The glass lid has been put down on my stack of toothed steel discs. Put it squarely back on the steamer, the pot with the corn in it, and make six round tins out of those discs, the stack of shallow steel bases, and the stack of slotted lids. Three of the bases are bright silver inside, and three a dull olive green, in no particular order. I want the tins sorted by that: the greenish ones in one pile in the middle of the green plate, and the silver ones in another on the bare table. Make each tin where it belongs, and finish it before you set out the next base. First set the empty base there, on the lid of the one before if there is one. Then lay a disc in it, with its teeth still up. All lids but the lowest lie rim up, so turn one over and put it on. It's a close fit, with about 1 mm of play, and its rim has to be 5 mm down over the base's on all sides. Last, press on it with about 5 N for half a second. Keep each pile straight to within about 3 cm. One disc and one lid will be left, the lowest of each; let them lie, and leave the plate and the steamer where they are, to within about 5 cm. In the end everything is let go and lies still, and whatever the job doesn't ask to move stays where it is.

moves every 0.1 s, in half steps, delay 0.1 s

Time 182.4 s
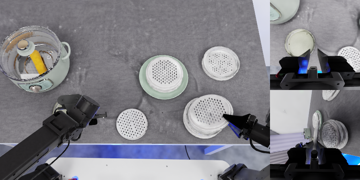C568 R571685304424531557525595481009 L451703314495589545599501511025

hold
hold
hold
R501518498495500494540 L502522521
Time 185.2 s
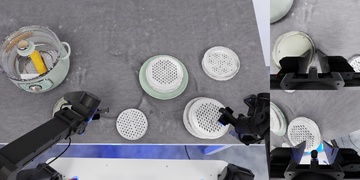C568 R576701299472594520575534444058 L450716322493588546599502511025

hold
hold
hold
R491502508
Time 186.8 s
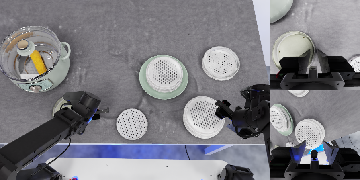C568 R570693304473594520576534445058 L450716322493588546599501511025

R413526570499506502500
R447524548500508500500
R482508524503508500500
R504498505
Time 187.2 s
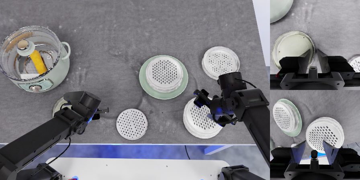C568 R557696313472594519576534444058 L450716322493588546599501511025

hold
hold
hold
hold
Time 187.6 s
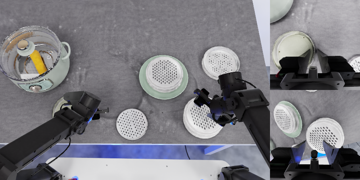C568 R557696313472594520575534443058 L450716322493588546599501511025

R496502505500500500529
R490504507500500500529
R490508507500500500518
R496506505
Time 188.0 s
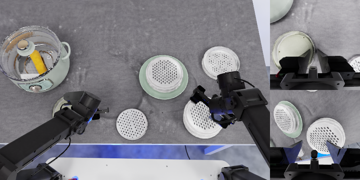C568 R556697314473594520575534443085 L450716322493588546599501511025

R499504502
hold
R500508500
R500510500
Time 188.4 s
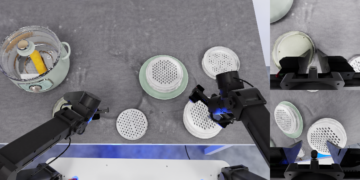C568 R556697315473594521575534443086 L450716322493588546599501511025

R501512498
R501512498
R501512498
R501510498
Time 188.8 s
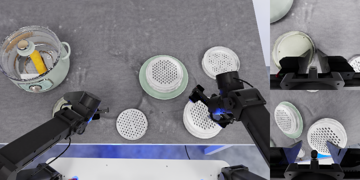C568 R556697315473594521575535443086 L450716322493588546599501511025

R500510497
R500510497
R501510498
R500510497
R500508497
R500508497
R500508497
R500510497
R500508497
R500500500500500500500
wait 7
R500492500 L501500498500500500476
R500480500 L501498498500500500476
R501458498 L501500498498500499488
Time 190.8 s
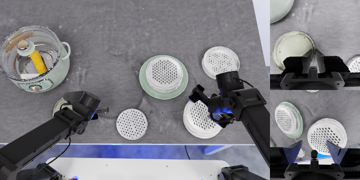C568 R556696315473594521574535443086 L450716322493588546599502512008

R500444497
R518460513509470492500 L501490498
R537486527517438480500 L501480498
R551504542523410472500 L500460500
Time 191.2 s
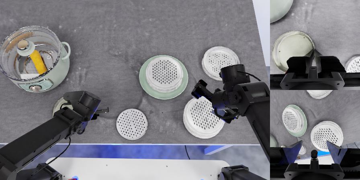C568 R558689317473594522580534451086 L451716321494589545599501511003

R553504549527396467500 L498442506
R556508552528390466500 L533434517503516502498
R556512552528386466500 L569438524499536504498
R557516554527386467500 L606442529496554505498
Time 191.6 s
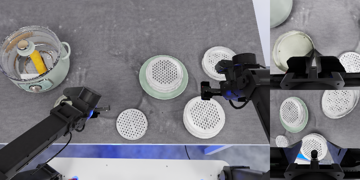C568 R568691326479595521598519511086 L455707322499590543600499504003

R554516558525384469500 L618446532496562505498
R554518558523384469500 L625454533499568504498
R554520558521384468500 L628462532500572503498
R556524556520386470500 L632468533502574501498
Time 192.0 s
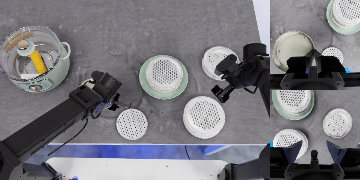C568 R580695336483596521569497572086 L479699327515592535594499465003

R554526555518386469500 L634472534504574501498
R552530554515384469500 L635480533506574499498
R552532554514384471500 L635486533507574498498
R548542550511394476500 L635498530509574494498
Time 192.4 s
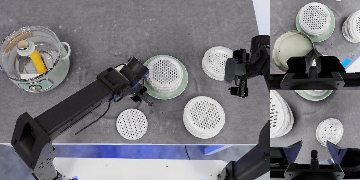C568 R591700347488597521505480598086 L505696333530592524568497427003

R542550544508404479500 L635506530512574494498
R521552525504438488500 L608522525510562493498
R504552511501470496500 L583532519509548494498
R494532501500490500500 L542532514507526498498
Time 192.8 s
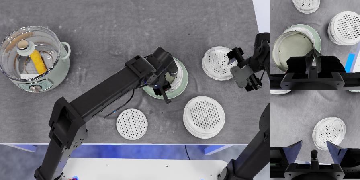C568 R599709355491597521456477587086 L528700338542590511532497405003

R494516498 L518530509506512499498
R494504498 L506514505506504499498
R492502497 L505508504
R492502497 L502504501
